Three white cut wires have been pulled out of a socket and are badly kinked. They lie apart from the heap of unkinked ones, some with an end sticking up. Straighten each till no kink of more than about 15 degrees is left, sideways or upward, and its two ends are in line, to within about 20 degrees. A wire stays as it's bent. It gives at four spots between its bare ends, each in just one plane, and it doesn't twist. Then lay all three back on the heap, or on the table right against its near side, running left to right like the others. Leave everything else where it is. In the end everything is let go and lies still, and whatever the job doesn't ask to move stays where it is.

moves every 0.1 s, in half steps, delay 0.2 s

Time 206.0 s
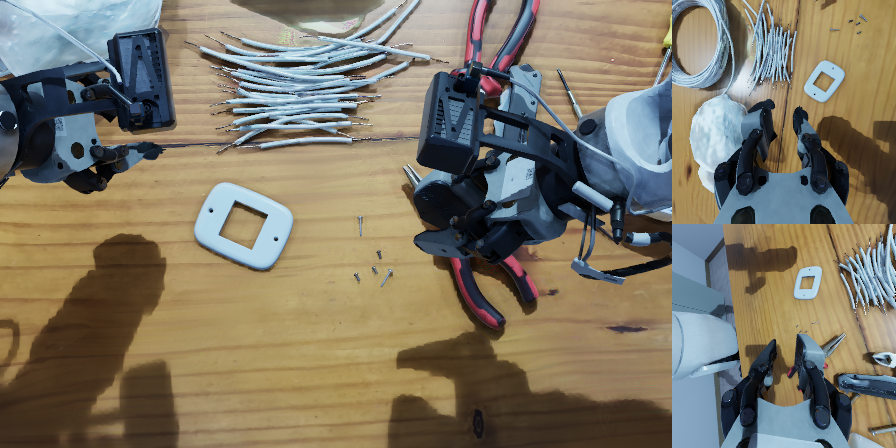C579 R517695285423561483515543589025e611652232 L462699306555581523516517403024e387607237

hold
hold
hold
hold
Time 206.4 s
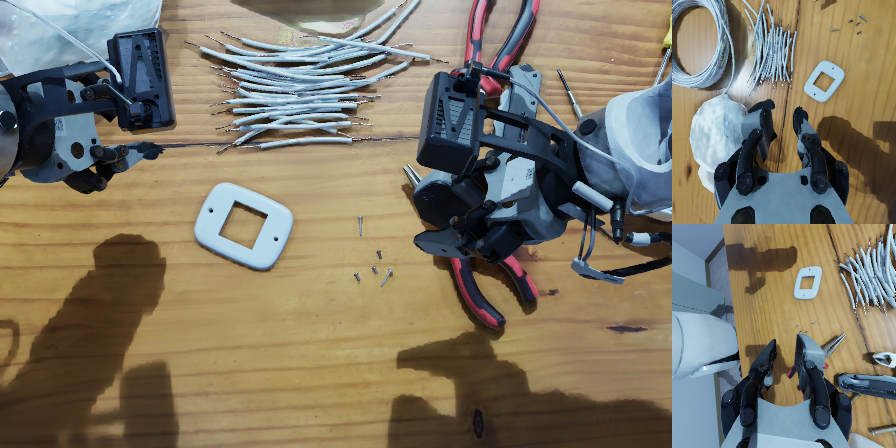C579 R517695285423561483515543589025e611652232 L462699306555580523516517403024e387607237

done
